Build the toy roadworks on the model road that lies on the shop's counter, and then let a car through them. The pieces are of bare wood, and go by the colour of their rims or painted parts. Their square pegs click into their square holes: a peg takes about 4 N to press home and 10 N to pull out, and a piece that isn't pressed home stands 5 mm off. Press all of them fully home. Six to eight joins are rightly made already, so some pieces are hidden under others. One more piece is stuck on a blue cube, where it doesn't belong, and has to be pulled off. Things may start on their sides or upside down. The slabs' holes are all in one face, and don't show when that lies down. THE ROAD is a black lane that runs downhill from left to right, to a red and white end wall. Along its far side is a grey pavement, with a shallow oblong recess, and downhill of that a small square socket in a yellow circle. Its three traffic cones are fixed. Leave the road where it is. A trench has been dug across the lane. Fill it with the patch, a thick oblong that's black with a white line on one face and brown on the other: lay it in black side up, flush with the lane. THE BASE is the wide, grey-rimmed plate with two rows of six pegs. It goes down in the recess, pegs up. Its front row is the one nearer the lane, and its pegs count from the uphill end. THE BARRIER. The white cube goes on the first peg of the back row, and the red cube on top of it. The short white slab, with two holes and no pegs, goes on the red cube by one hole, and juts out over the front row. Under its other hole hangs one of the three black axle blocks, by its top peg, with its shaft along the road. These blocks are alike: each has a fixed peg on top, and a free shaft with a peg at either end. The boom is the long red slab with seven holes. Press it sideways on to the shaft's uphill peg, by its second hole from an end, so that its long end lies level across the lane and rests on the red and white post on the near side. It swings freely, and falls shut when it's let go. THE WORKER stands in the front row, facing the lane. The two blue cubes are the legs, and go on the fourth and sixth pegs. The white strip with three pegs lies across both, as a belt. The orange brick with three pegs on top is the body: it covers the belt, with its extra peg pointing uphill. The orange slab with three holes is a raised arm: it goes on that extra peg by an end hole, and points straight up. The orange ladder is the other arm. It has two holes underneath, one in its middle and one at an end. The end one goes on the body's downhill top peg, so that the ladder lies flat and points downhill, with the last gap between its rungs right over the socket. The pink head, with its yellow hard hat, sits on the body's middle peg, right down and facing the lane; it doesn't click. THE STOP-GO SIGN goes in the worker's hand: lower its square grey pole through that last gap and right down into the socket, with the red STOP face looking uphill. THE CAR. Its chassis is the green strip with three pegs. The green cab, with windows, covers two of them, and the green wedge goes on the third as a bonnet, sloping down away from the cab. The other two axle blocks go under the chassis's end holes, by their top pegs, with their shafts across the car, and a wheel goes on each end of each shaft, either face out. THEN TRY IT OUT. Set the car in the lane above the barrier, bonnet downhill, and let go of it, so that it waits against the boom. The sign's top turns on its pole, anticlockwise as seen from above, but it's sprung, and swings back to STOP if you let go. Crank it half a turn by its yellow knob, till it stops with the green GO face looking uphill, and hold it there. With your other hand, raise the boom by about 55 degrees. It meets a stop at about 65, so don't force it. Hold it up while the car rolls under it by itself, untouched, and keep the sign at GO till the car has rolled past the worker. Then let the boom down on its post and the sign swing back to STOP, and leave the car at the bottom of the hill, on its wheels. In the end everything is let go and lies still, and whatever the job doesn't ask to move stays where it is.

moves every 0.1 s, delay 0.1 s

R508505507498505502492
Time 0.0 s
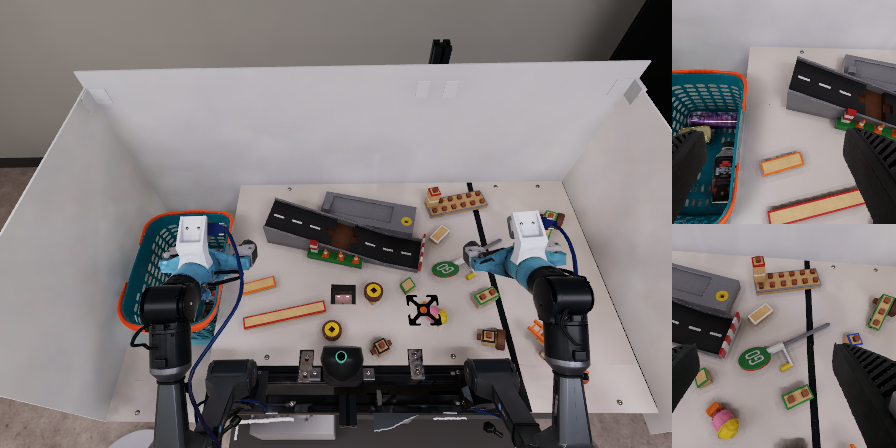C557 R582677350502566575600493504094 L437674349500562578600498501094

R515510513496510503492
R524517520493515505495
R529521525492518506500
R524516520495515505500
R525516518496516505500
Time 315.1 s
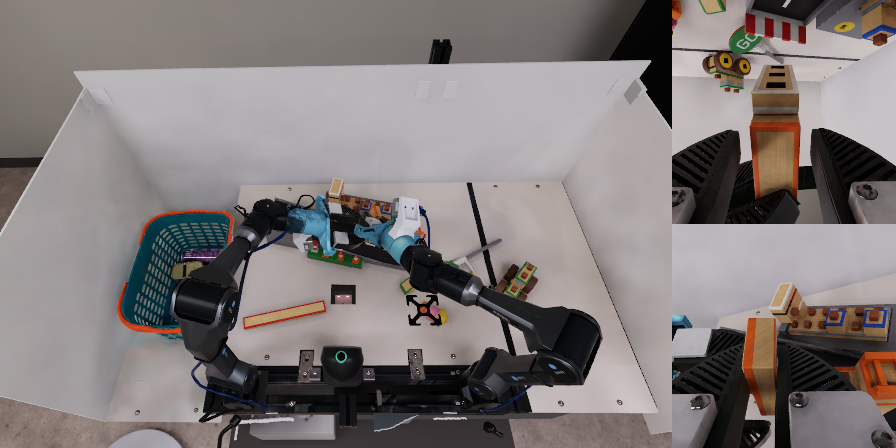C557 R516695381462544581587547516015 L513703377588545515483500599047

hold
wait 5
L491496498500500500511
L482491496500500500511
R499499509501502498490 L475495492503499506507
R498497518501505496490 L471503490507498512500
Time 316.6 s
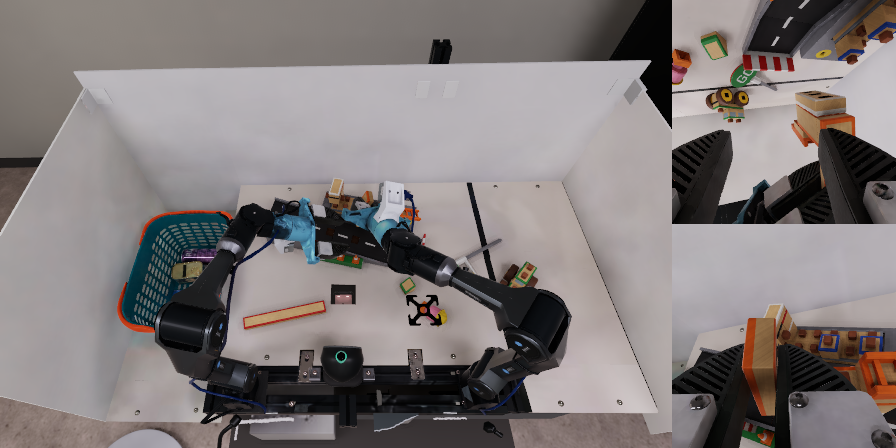C557 R513694393474546585593537508015 L501703373578558524483483597058

R499504538500511489490 L476514509510495513500
R500509538500511487490 L474514511512495514500
R503512539499512486490 L472513513513495515500
R504512534499511488490 L474512513512496514500
R505517532498512487490 L473511514513497514500
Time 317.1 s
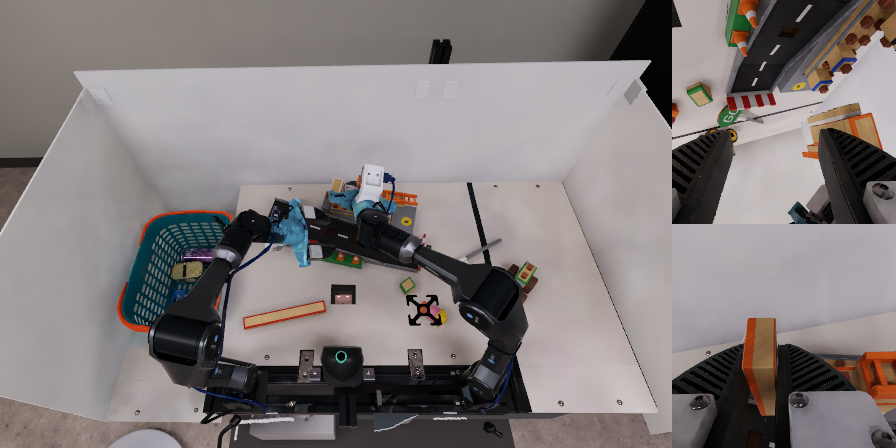C557 R510698409493548587597522496015 L492708376565567536482467593058

R506521531497512487490 L471511516514497515500
R506518526497511488490 L473509515513497513500
R508520522497510489490 L470508518515497515500
R509520520497510490490 L467508520516497517500
R508512512498507493490 L463507523518498520500
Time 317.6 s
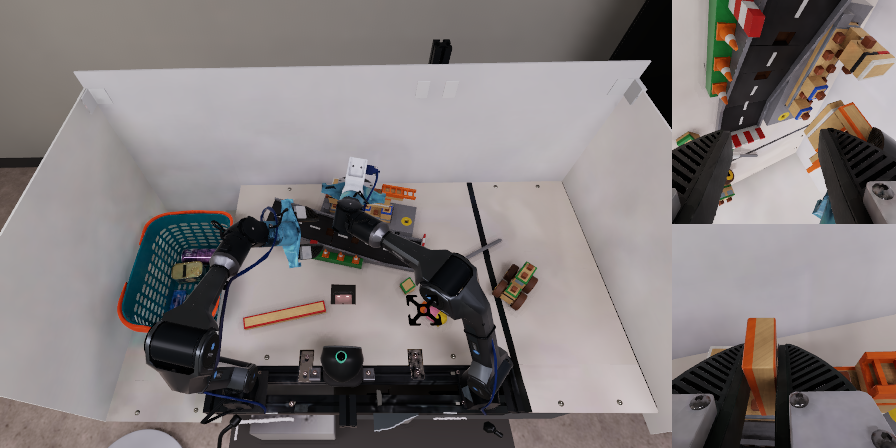C557 R511708422513551585598506482015 L483712381553570548488450586058

R507505505499504495490 L461505524519498521500
R506499500499502498490 L461503524519499521500
R504495499 L462501524520500521500
R504495499 L464499523519501521500
R504495499 L466497523519501522500
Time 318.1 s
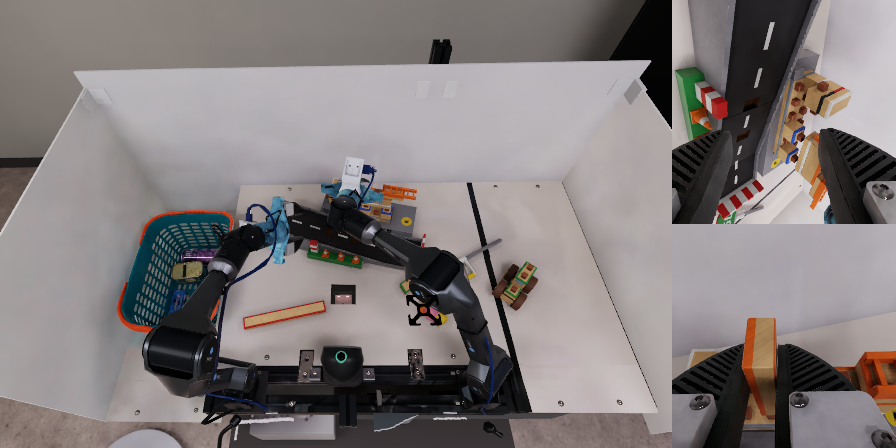C557 R512711424518552584598501478016 L470714389535569564504431572058

R503496499 L467496522519502522500
R502496499 L468495521519503522500
R501497500 L471493520518504522500
R500498500 L473492519518504522500
L476492518517504522500
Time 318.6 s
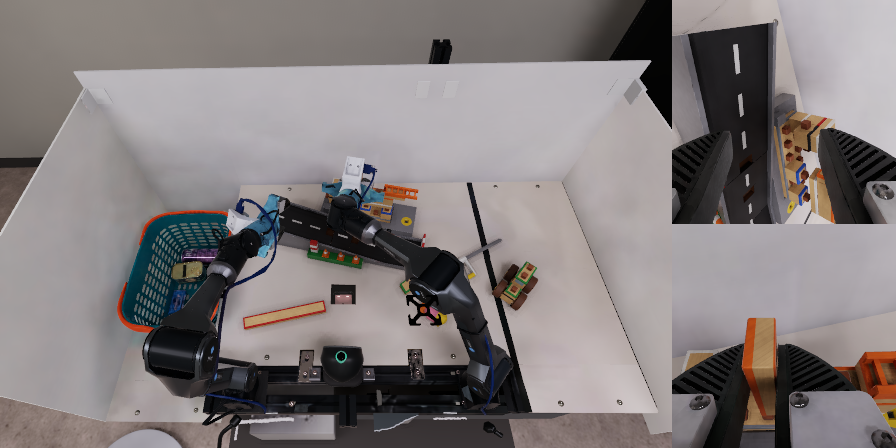C557 R512711424519552583597500477016 L460713396521560577529421554058

L477493517517505522500
L479494516516505522500
L481494515515504523500
L486497511511505515500
L489496510511507515500
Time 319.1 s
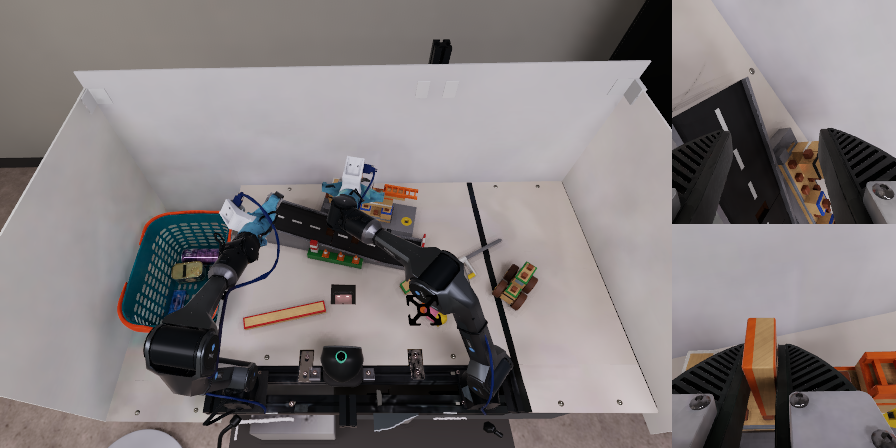C557 R512711424519552583597500477016 L453711401512549587554424536058

L490496511512508516500
L493495511514510519500
L497494510515511520500
L500493509515511520500
L501494508514511521500
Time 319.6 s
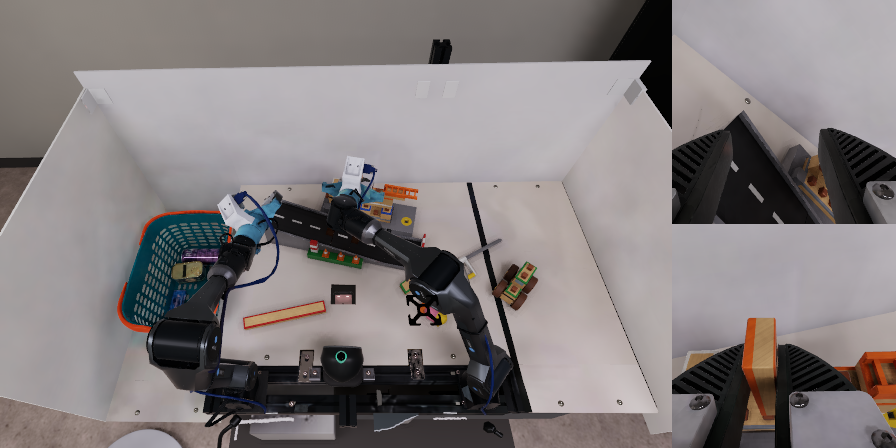C557 R512711424519552583597500477016 L450710405511538592573434518058

L504495506514512521500
L506495504514512521500
L509496502514513521500
L511497500514514520500
L514499498514515519500
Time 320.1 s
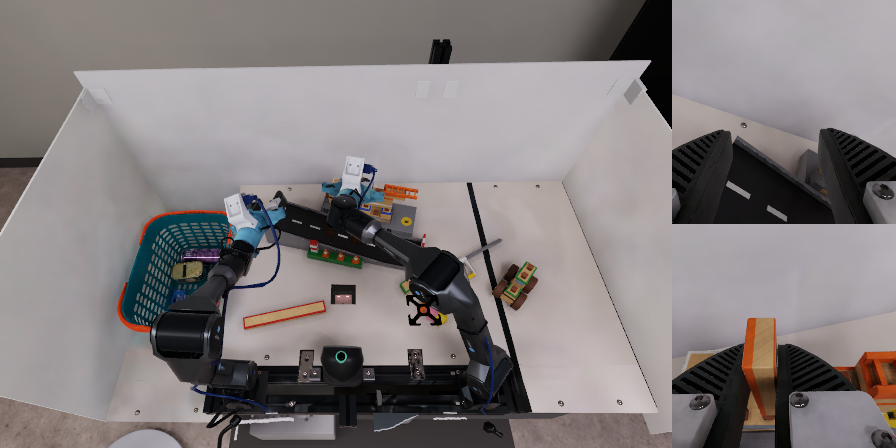C557 R512711424519552583597500477016 L451708407517526595590456496058

L517500496514516519500
L521501493514517518500
L523502491514518517500
L525504486513519515500
L528505483512520514500
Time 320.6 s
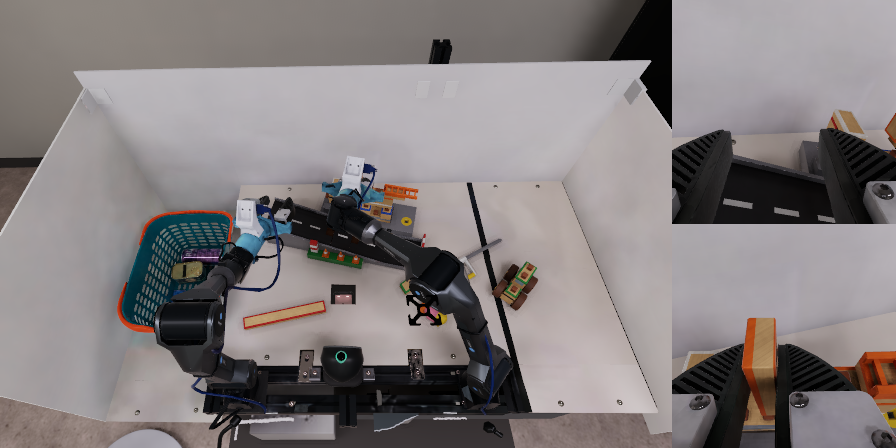C557 R512711424519552583597500477016 L457709405533516593594482470058

L529506480510520512500
L527507479507519509500
L523507480505516506500
L517505485503512504500
L513505487501510502500
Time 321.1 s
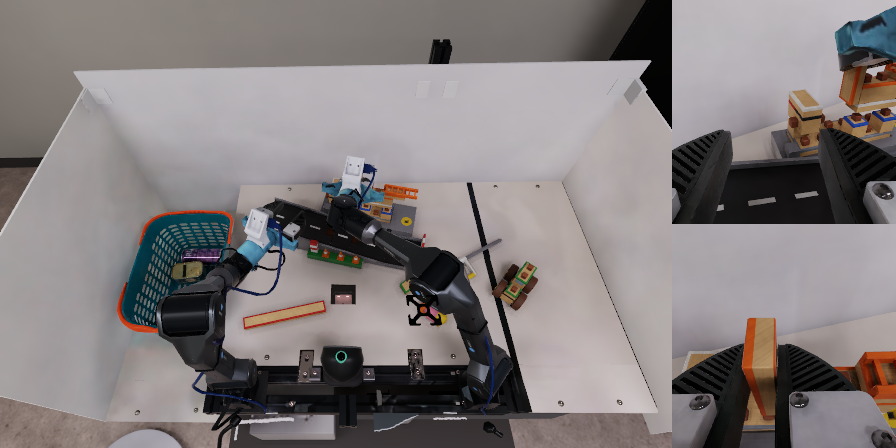C557 R512711424519552583597500477016 L467711399552513585585499448058

L511505488500508501500
L510505489499507501500
L510505489498507500500
L509505490498506500500
L508504490498506500500
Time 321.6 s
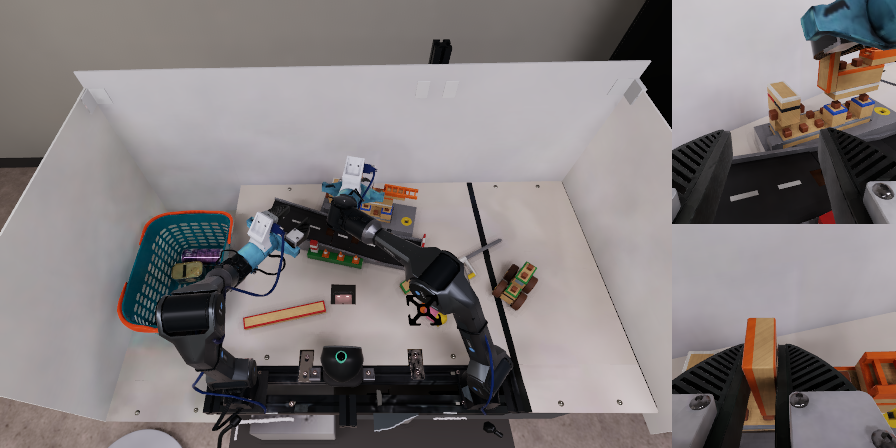C557 R512711424519552583597500477016 L470713396558516580580502441058

L508503490498506500500
L507502491498505499500
L504500494499503499500
L502498496
L502497497
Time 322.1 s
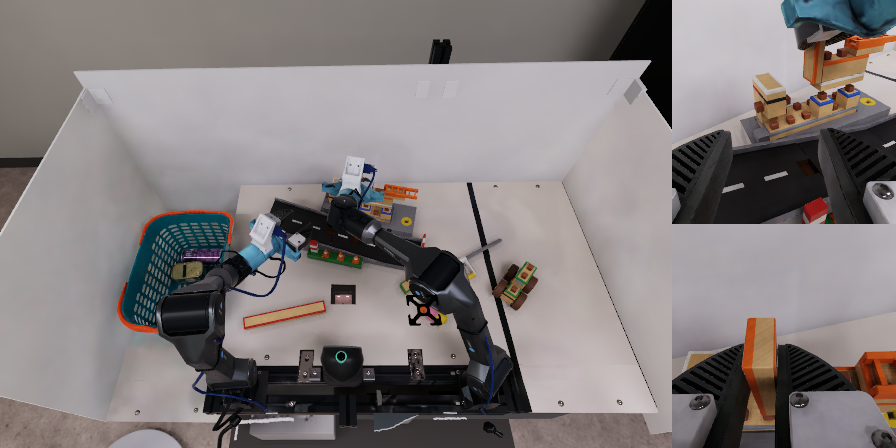C557 R512711424519552583597500477016 L472715394562518576577501437058

L502497497
L501498497
L501498497
L501498498
L501498498
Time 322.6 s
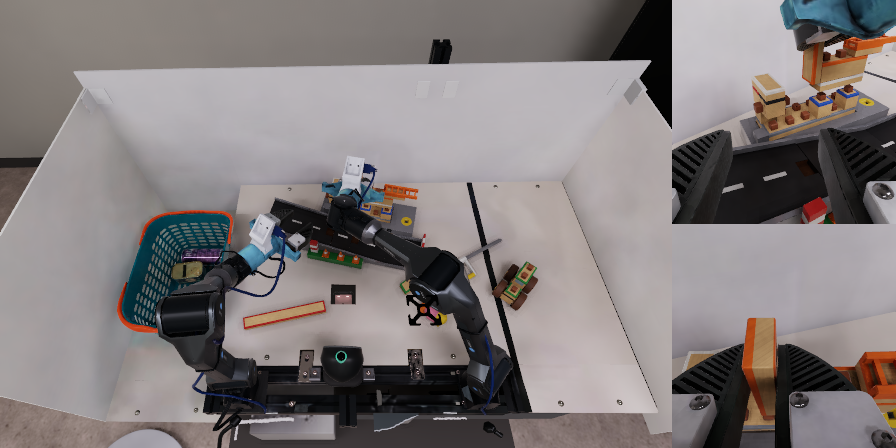C557 R512711424519552583597500477016 L473714393562518576577501436058

L501499499
hold
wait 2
R500503500
R501506499
R501509499
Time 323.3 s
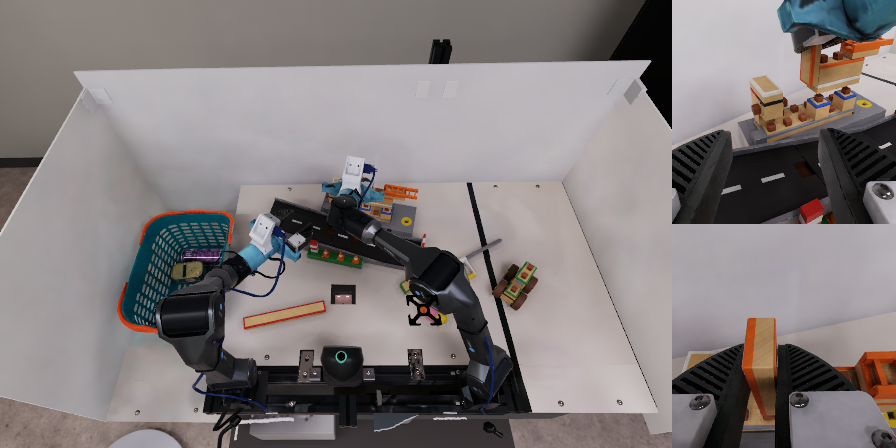C557 R513711424519552583597501477016 L473714393563517576577501436058

R501509499
R500506500
R499503501
R499502502
R499502502
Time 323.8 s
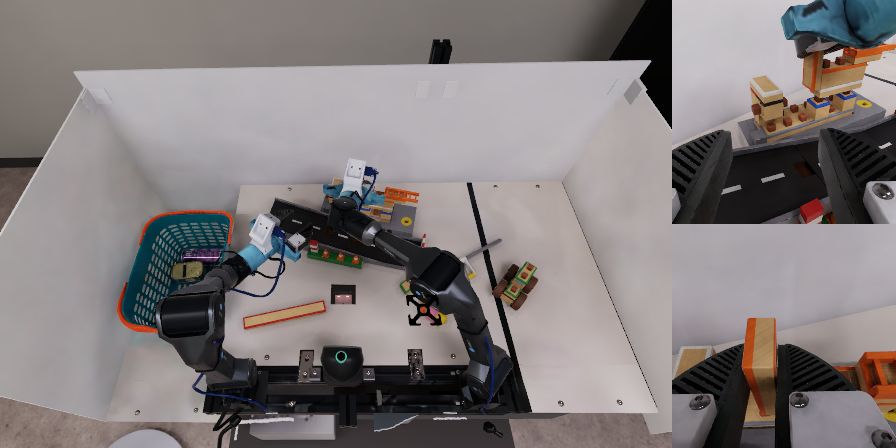C557 R513713423520553583597501475016 L473714393563517576577501436058

R499502501
R499502501
R499502501
hold
hold
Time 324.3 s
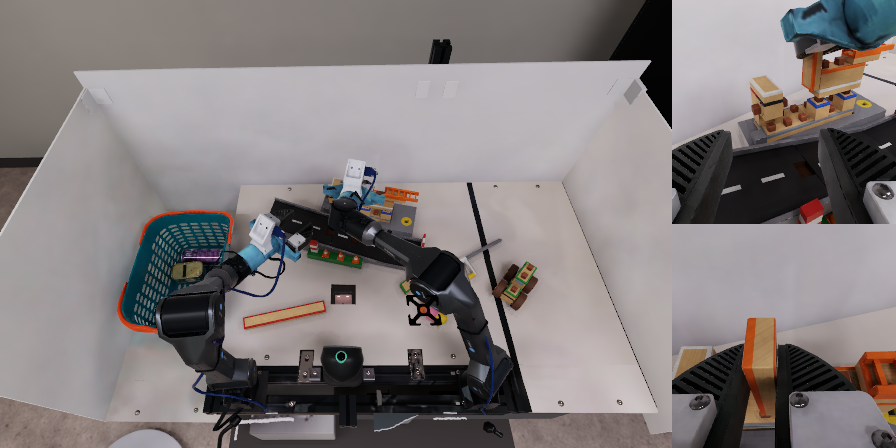C557 R513713423520552583597501476016 L473714393563517576577501436058

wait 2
R499501499
R498501499501500500490
R498501499
R498501499
R497500499
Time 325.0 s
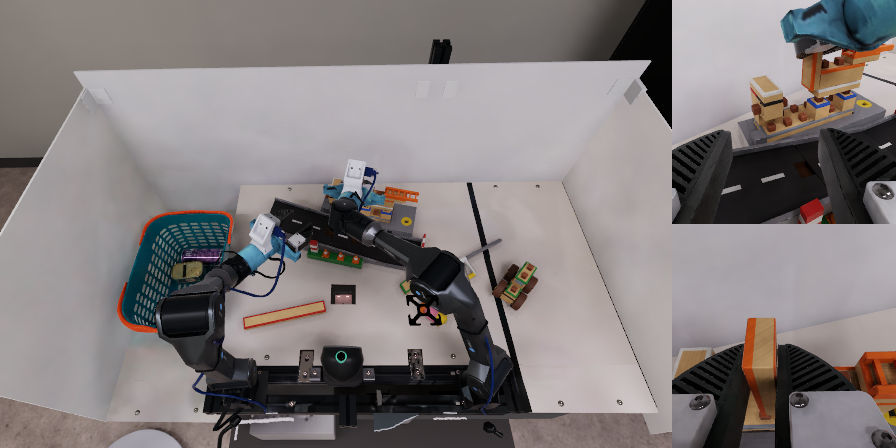C557 R513713424520551583597501476016 L473714393563517576577501436058

R496501499
R497500499
R498500499
hold
hold
R498500500
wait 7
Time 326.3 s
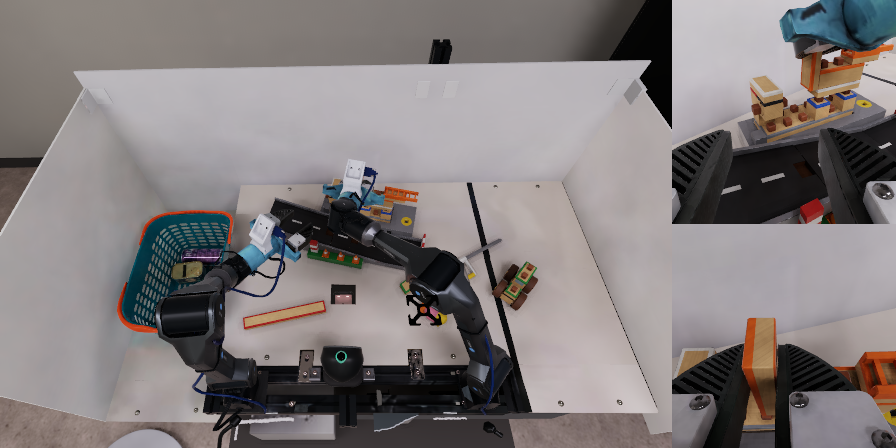C557 R513713424520551584597501476016 L473714393563517576577501436058

hold
R500503500
R500505500
R500507500
R500508500
R500507499
R500507499
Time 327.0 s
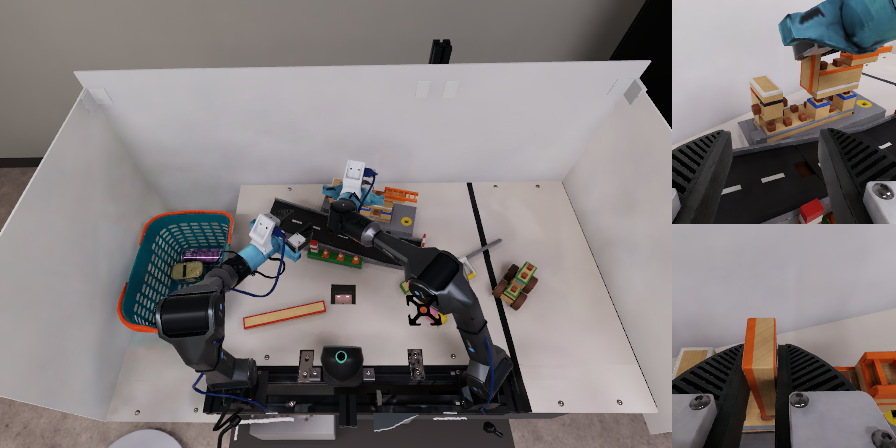C557 R513714424520551584597501476016 L473714393563517576577501436058

R500505499
R500505499
R500504499
R500505499
R500504500
R500502500
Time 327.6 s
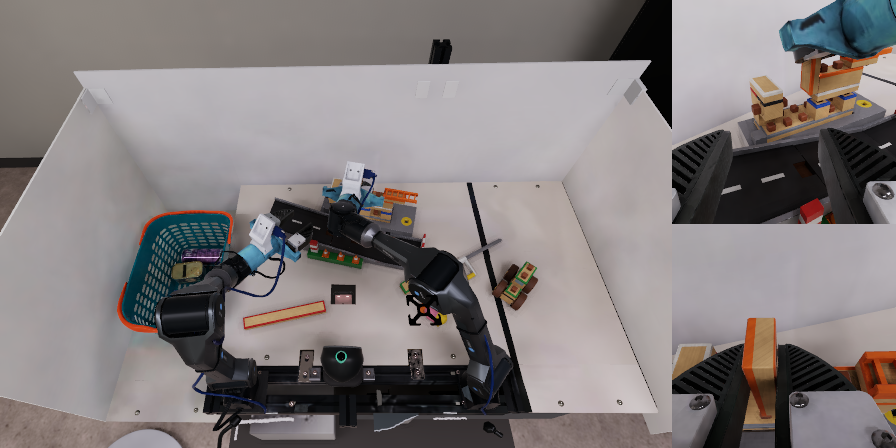C557 R513715424520551584597500476016 L473714393563517576577501436058

hold
hold
R500500500500500500519
R500500500500500500519
R500500500500500500515
hold
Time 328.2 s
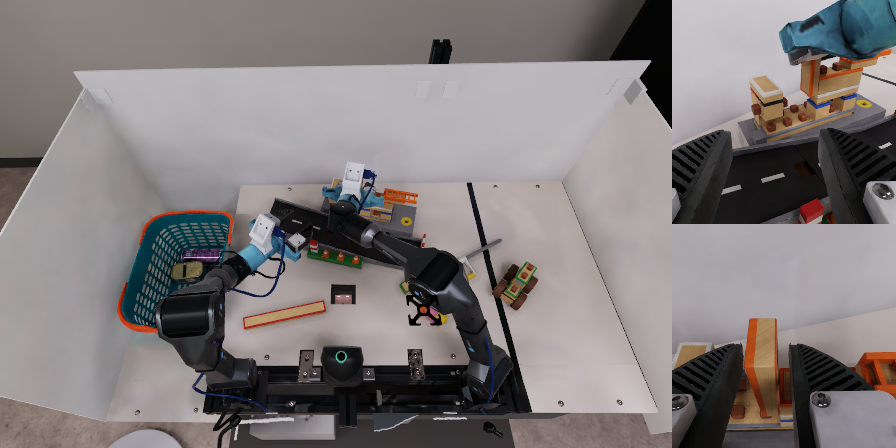C557 R513715424520551584597500477032 L473714393563517576577501436058

hold
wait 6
R500492495
R498483491
R496468483
R495455475
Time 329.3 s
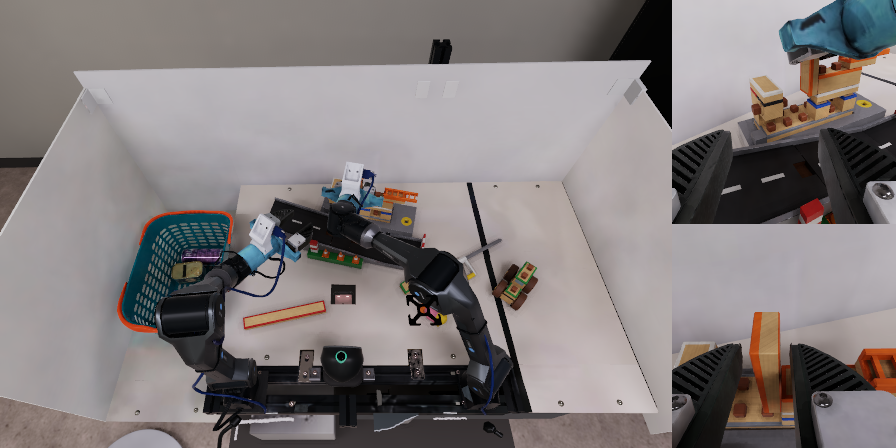C557 R512713423520551584597500477033 L473714393563517576577501436058

R499456476498497495500
R502464480495492489500
R506476486493489484500
R507484490492487482500
R508489493492487481500
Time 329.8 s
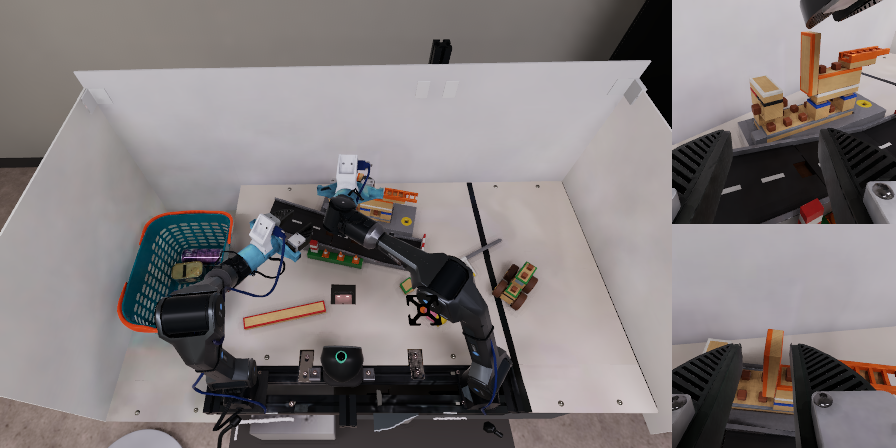C557 R510699415517551584598488488033 L473714393563517576577501436058

R509491495492487481500
R512494497492488481500
R513495498492488482500
R513496499492488482500
R513498500492487482500
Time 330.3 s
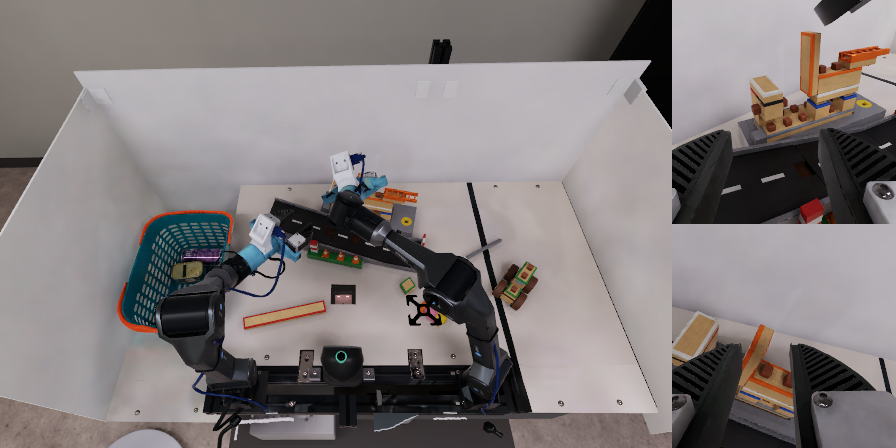C557 R512697414515556582592462509033 L473714393563517576577501436058

R513500501492487482500
R512502502492487482500
R511505503492486482500
R510506503492485482500
R510508504492485482500
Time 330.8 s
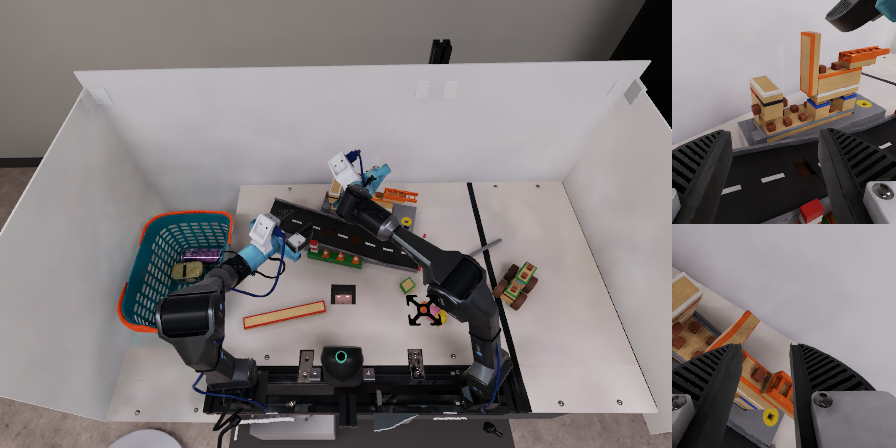C557 R517698415516560578576442530033 L473714393563517576577501436058

R509508505492485483500
R509510506493484484500
R509512506493484484500
R509514507493484484500
R509514507492484484500
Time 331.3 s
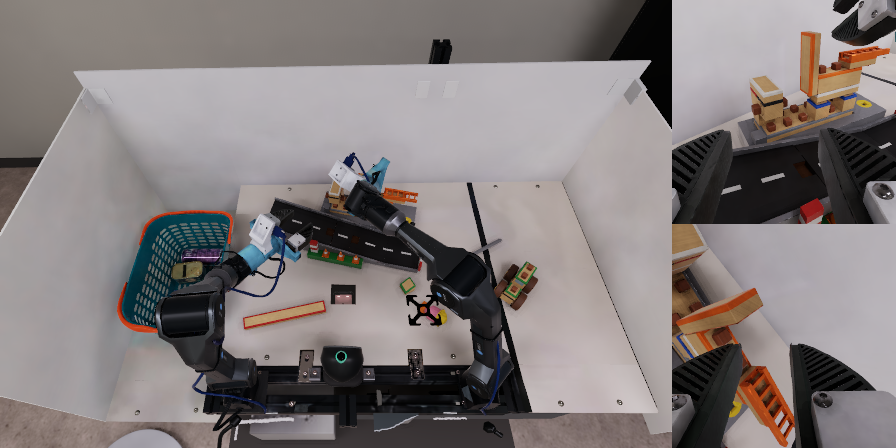C557 R521703417515565575550430550033 L473714393563517576577501436058

R509516506493484485500
R508517505493486486500
R506517504494488489500
R503513503496491493500
R502513503497493495500
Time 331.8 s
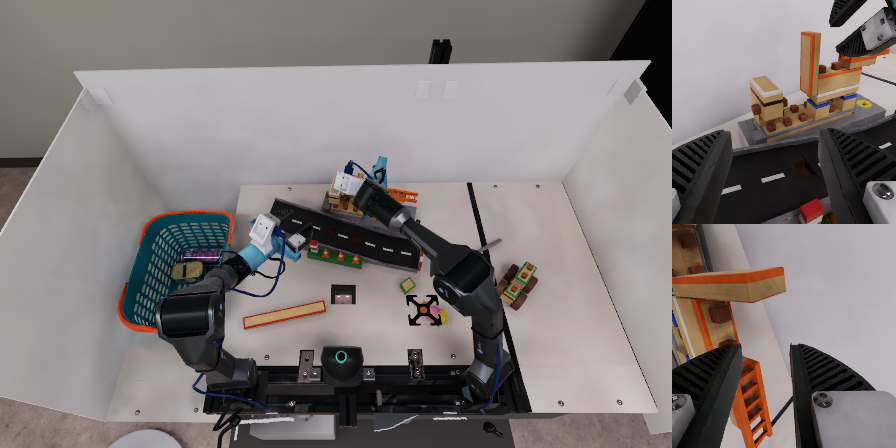C557 R525709419515568572524427564033 L473714393563517576577501436058

R501512502497494496500
R502511502497494497500
R502511502497495497500
R502512501498495497500
R501508501498496498500
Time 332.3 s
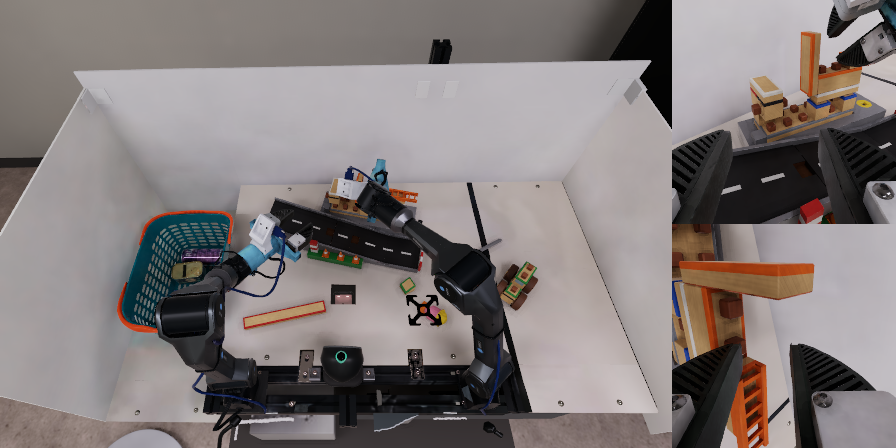C557 R526713420514570570514428568033 L473714393563517576577501436058

R500506501
R500501502
hold
hold
hold
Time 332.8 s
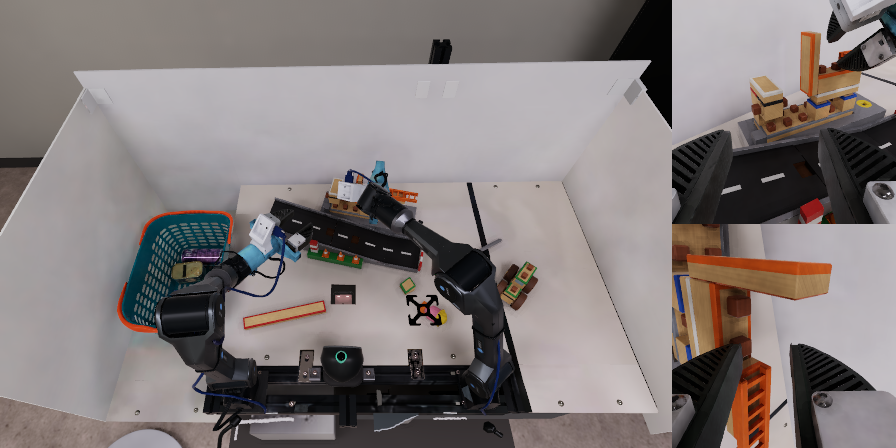C557 R526714420514570570511429569033 L473714393563517576577501436058

hold
hold
hold
hold
R500500500500500500467
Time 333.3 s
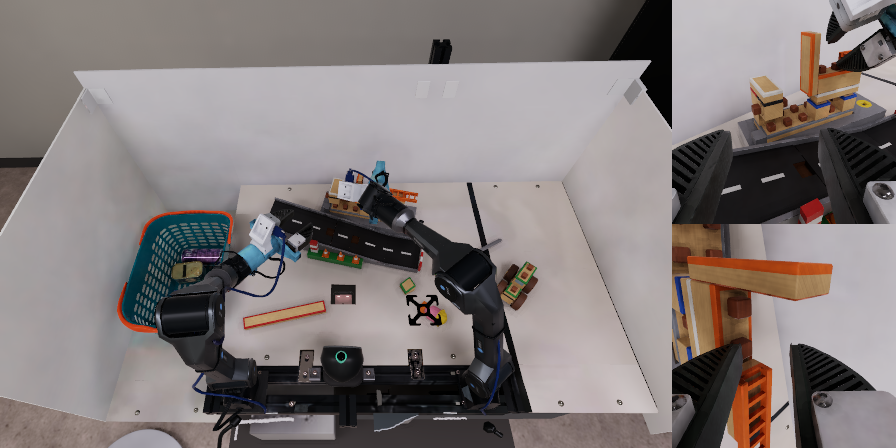C557 R526715420513571570511429570033 L473714393563517576577501436058

R500500500501500500467
R500500500501500500481
hold
hold
hold
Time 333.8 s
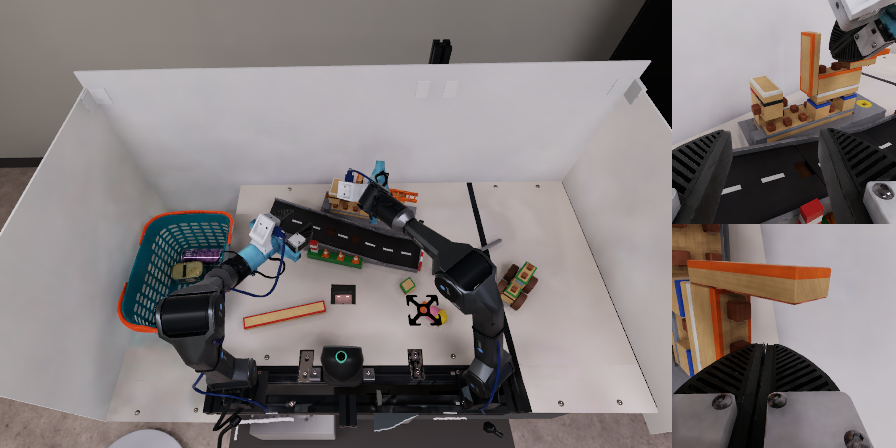C557 R526715420512570570512429570000 L473714393563517576577501436058

R501502499
R501505500
R500507500
R499507500
R500512498498501500500
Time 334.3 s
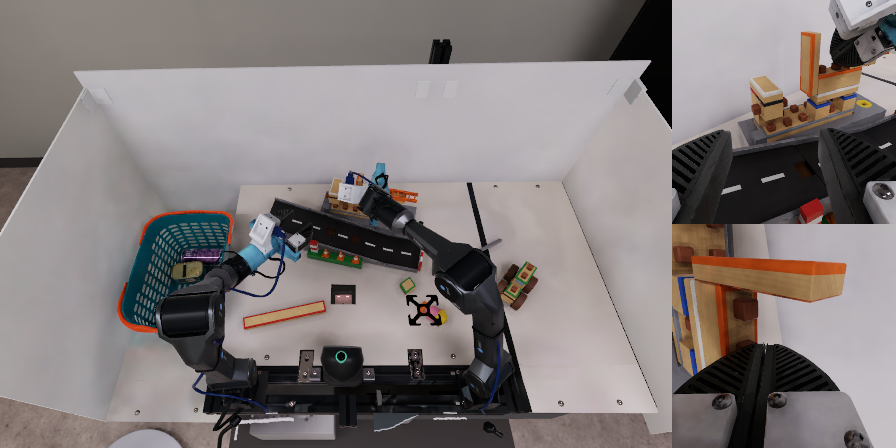C557 R526717420513570570512429569000 L473714393563517576577501436058

R501518495496501499500
R501526492493501498500
R502533490492502498500
R503540488490502497500
R503547485488503497500
R504554483486503496500
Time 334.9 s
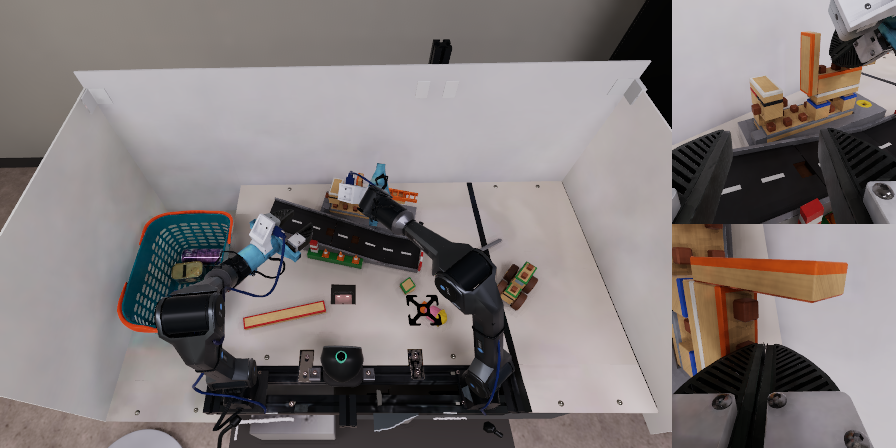C557 R526717420513570570512429569000 L473714393563517576577501436058

R505560481484503495500
R504558476485503495500
R502557470485503495500
R503556472485503496500
R504554475486503495500
R508551490486503495500
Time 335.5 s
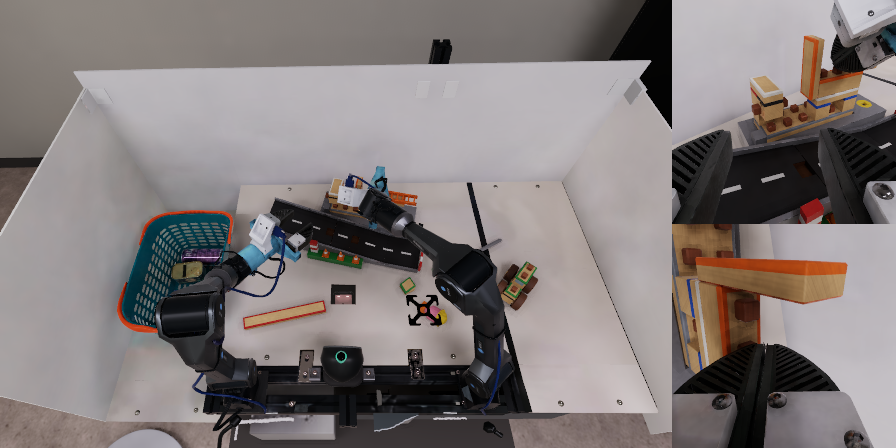C557 R526718419513570570512429569000 L473714393563517576577501436058

R510550502486503495500
R510552499486503495500
R509552495486503496500
R507535494492502497500
R504516496497501498500
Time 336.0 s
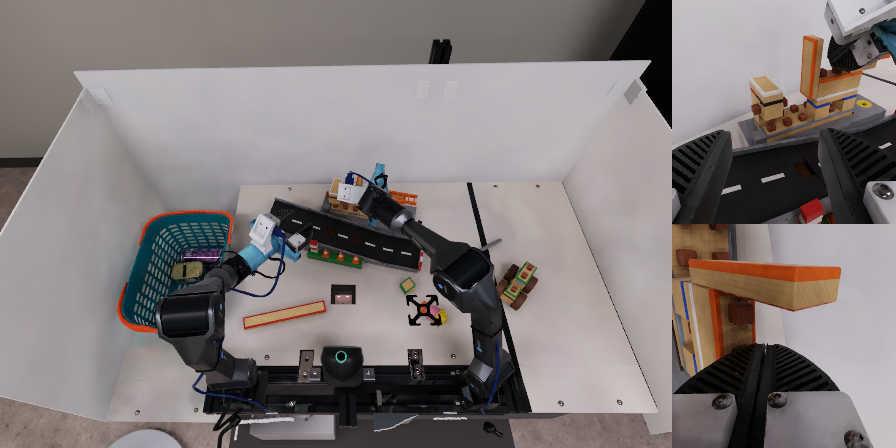C557 R526718420513571569512430570000 L473714393563517576577501436058

R502501498500500498500
R500486499502499499500
R500489498
R501492498
R501493498
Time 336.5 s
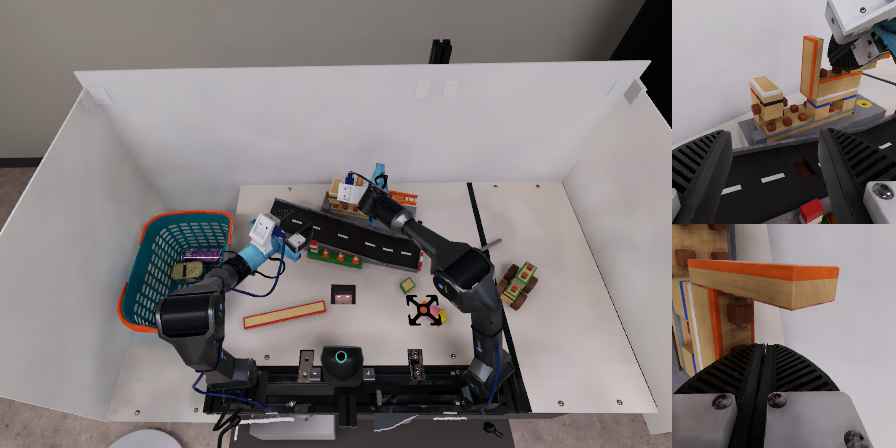C557 R526718420513571569512430570000 L473714393563517576577501436058

R501493498
R501494498
R500494498
R501495499
R501497499
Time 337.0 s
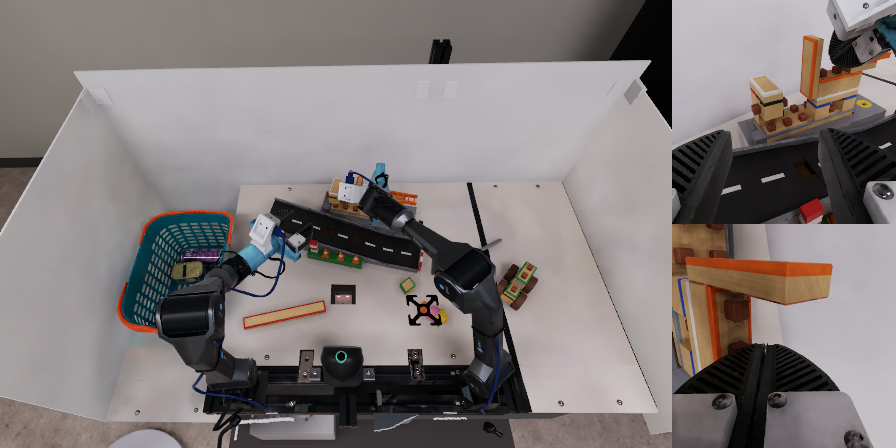C557 R526717420513571569512429570000 L473714393563517576577501436058

R500498500
hold
hold
hold
hold
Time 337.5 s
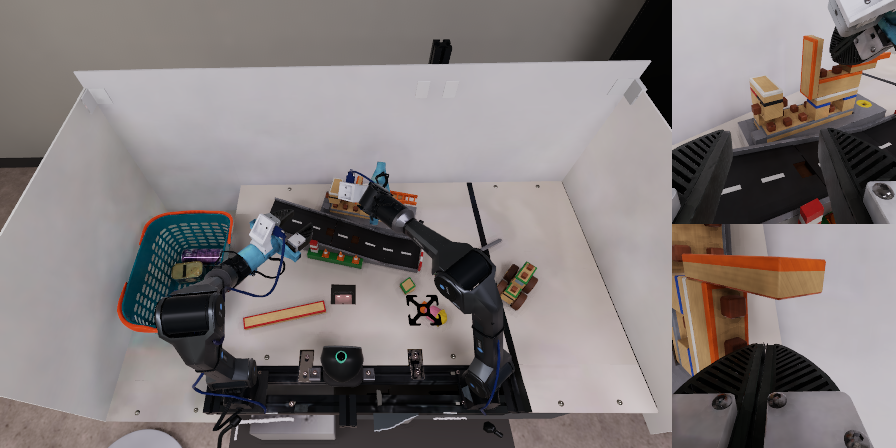C557 R527716420513571569512429570000 L473714393563517576577501436058

hold
R501491500500501501500 L503496509502500504500
R503482500 L506491518504499509500
R513474496500504505500 L510485529506497514500
R522472492500507509500 L512481535507496517500
R523477492499508510500 L509483531506496515500
R530480491499510511500 L510483529506495514500
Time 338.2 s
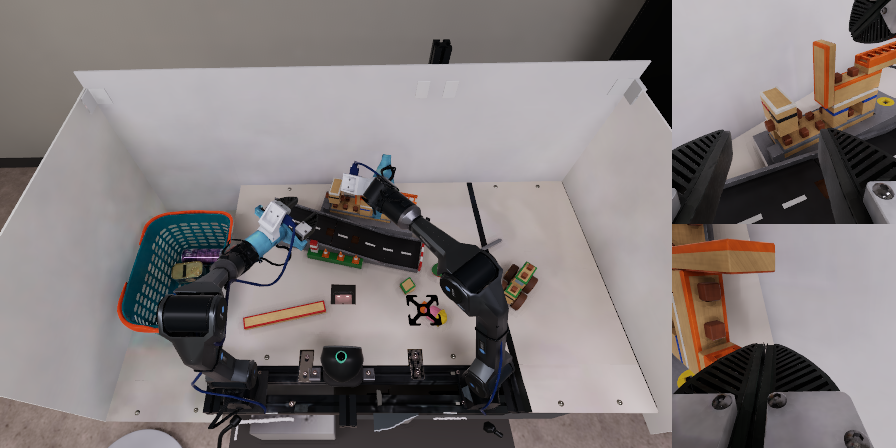C557 R530707419512570570517429568000 L476709402559521578577516438058

R533484488498511512500 L513483528505495514500
R533485486499511513500 L515484528505495514500
R534485483499512514500 L520485526504495516500
R535486481499512515500 L525486524503495517500
R531489483499511514500 L525489520501496516500
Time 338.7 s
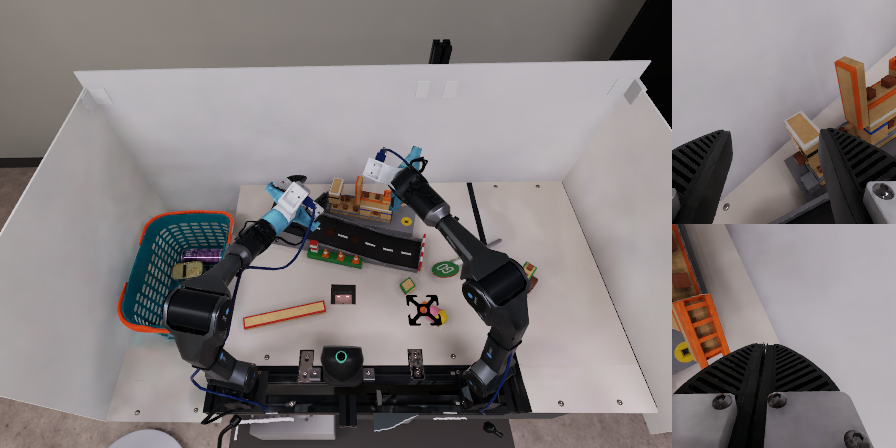C557 R543696415511571569537432563000 L482702412550526583574537444058

R530490481500511515500 L530493513499498516500
R530491479500512515500 L535497508498499517500
R526493481500511515500 L534499504497500516500
R524493481501511515500 L535504498496502515500
R523493480501510515500 L533506494496503514500
